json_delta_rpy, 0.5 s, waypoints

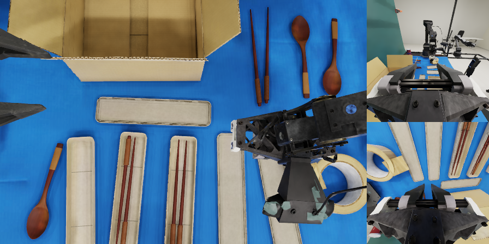R -48 -136 108, 0 11 -99, 5 99 11, 15. L -3 180 298, -1 -100 -1, -100 1 3, 61. Camera -135 12 681, 21 -2 -98, 1 -100 2

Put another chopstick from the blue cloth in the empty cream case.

{"right": {"position": {"x": 59.6, "y": -40.0, "z": -1.9}, "rotation": {"roll": -0.5, "pitch": -0.5, "yaw": -0.4}, "grip": 0.26}, "left": {"position": {"x": -0.1, "y": -0.2, "z": 0.1}, "rotation": {"roll": 0.0, "pitch": 0.1, "yaw": 0.0}}}
